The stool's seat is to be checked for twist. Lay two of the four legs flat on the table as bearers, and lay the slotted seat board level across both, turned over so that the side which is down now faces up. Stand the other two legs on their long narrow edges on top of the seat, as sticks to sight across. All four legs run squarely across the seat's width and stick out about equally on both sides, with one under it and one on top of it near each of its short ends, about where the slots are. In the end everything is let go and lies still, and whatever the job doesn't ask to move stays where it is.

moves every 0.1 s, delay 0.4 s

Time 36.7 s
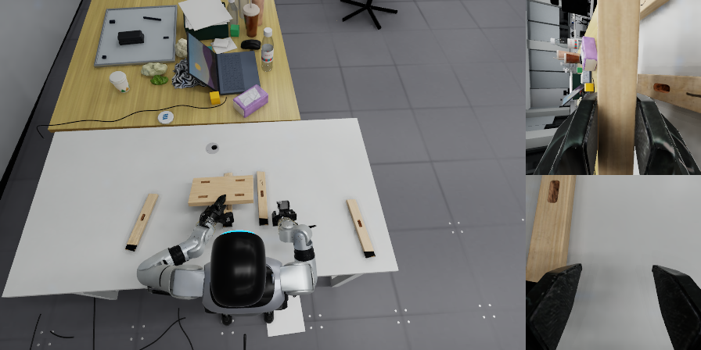C563 R528761345500575566600494507053e543740282 L473749357537533587503593463020e423727288

R523496487e528478478 L520501501503500502490
R524495489501500500500 L518502501503500502490
R526496487500500501500 L521502501
R538496483 L528501501
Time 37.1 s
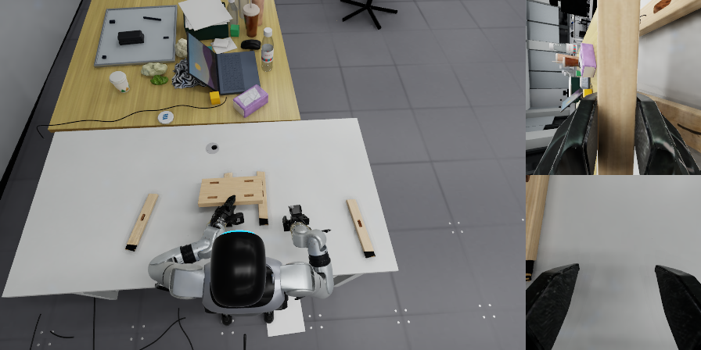C563 R538760340497577563599495510057e553735276 L481751357536534587503593463020e429731292

R527495489 L520500501
R528495490501500499500 L511503501502499502490
R532495487 L508506501
R541497482500500497500 L510507501
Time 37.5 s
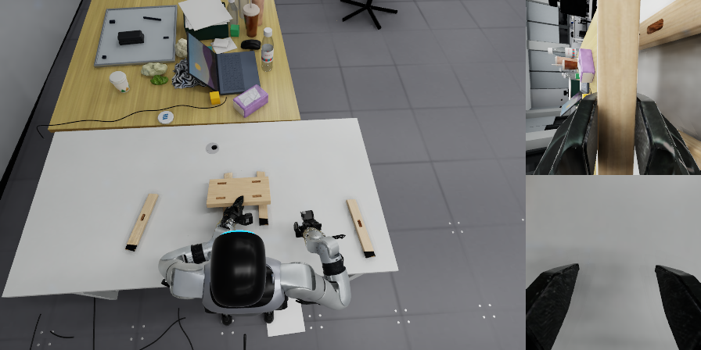C563 R548760334497579562599496510057e560727267 L488753357536534587502593463020e435734294

R530495489 L508504501503501500490
R531494491502500497500 L506505500
R533496487501499498500 L504507499
R541498481499500497500 L505509499
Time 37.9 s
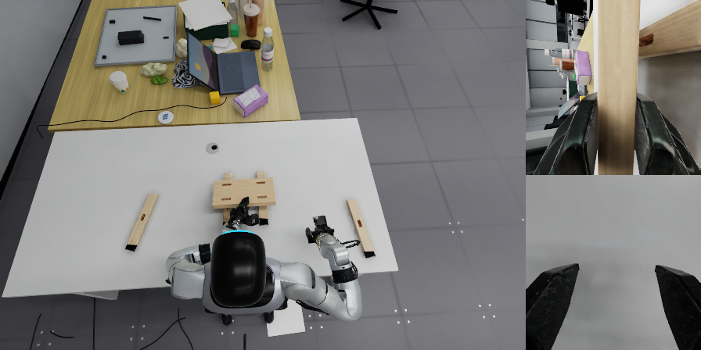C563 R556760329496580560599497511057e563720261 L490755357534535588501593463020e439735295

R532496488500500497500 L504508499
R532496487501500497500 L504506498
R534497484500499497500 L503505497
R541498479499499496500 L503505497
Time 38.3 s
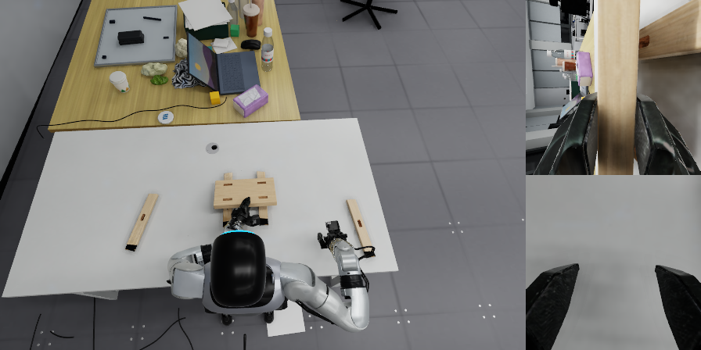C563 R567760325496580560599496512057e564714255 L491757358534532588501594466020e440736295

R532497486500500496500 L503504497
R533497484500500497500 L503508495498501500514
R535497482499499497500 L503512494
R542499476498499496500 L502515493
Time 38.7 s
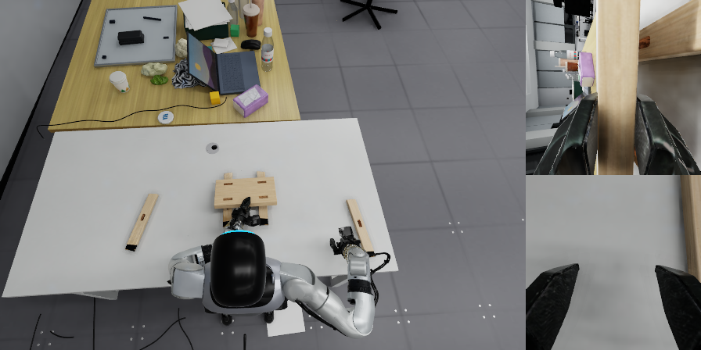C563 R577760320496581559599495513057e564710252 L491758358534531589501594467020e440737294

R532498482499500496500 L503510495499501500492
R530498482499500497500 L503509496499501500504
R527498484 L504509496499501500506
R529498483498500497500 L503510496499501500506
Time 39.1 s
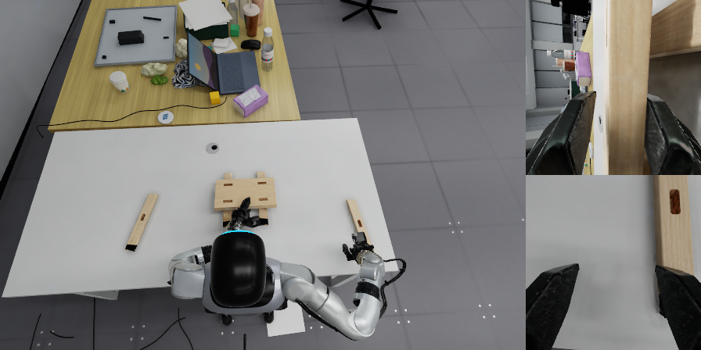C563 R587760315496581558599494515057e565708252 L490761357534532589501594466032e441737293

R524498485498499497500 L504508496
R521499486498499497500 L504507497
R517498489 L504506497
R514498490 L504505497
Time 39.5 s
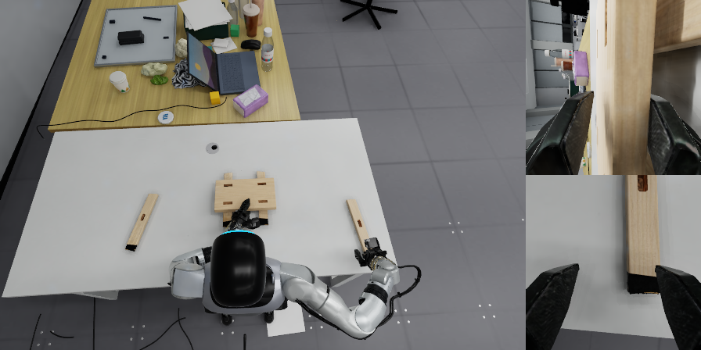C563 R597761310497582558599493515057e566707254 L490764357534532589501594466035e441738292

R509498493 L503506497
R506498495 L503508497
R504497496 L503510498
R504497497 L503511498
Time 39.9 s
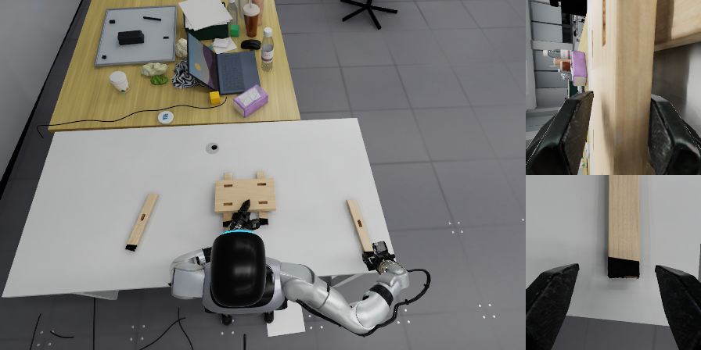C563 R602761308497582557598492516057e566708256 L490765357534532589501594466035e441738292

R504497497 L503509498
R504497497 L503506497
R504497497 L503505496
R504497497 L503505496
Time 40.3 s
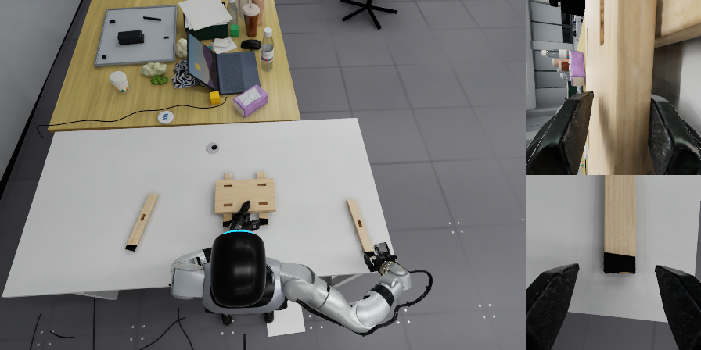C563 R602761307497582557598492516057e567708256 L490768357534531589501594466035e442738292

R504497497 L503505496
R504497497 L503504496
R503498499 L504504496
R502498499 L504504496
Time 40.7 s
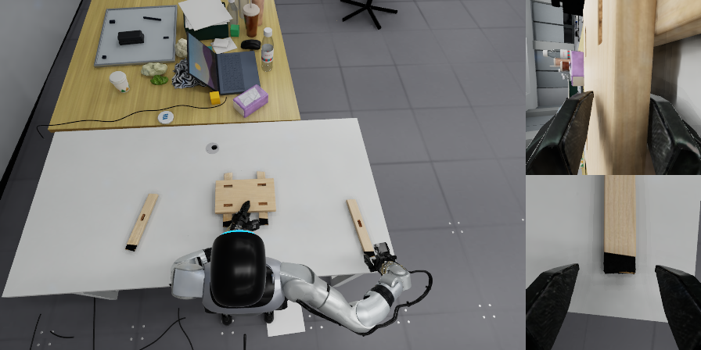C563 R602761307497582557598492516057e567708256 L490768357534531589501594467035e442738292

R502498499 L503504496
R501498499 L503504496
R501498499 L503504496
R502498499 L503504496
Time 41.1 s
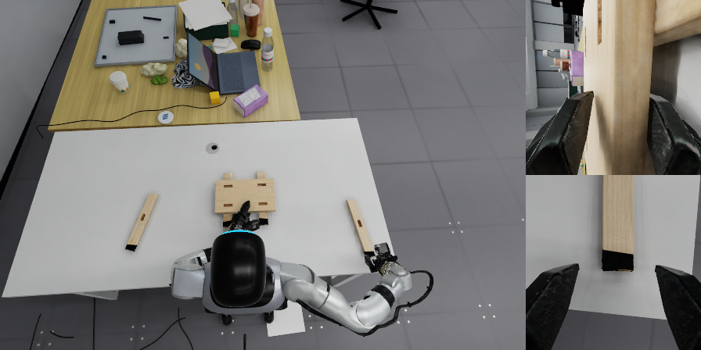C563 R602761307498582557598492516057e567707256 L490768357534531589501594467035e442738292

R502498499 L503504496
R502498499 L503505496
R502498500 L503504496
R501498500 L503504497
R501498500 L502504497
R501498500 L502504497
R501498499 L502504497
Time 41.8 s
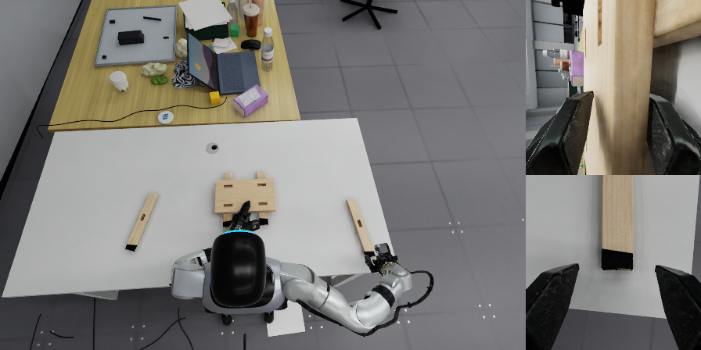C563 R602761307498582557598491516057e567707256 L490768357534531589502594467035e442738292

R502498499 L502504497
R502498499 L502504497
R502499499 L502503497
R502499499 L502503497
R501498500 L502503497
R501498500 L502502497
L502502497
R501499499 L502502497
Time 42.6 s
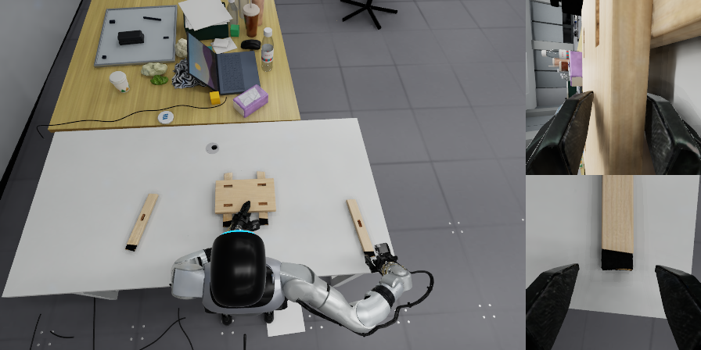C563 R603761307498582557598491516057e567707256 L490768357534531589501594466035e443738292

R501499499 L502502498
R501499499 L501502487499505500500
R501499499 L500502476499509500500
L497500466499513499500
R501499499 L494498463499514499500
R501499499 L482482468496507496500
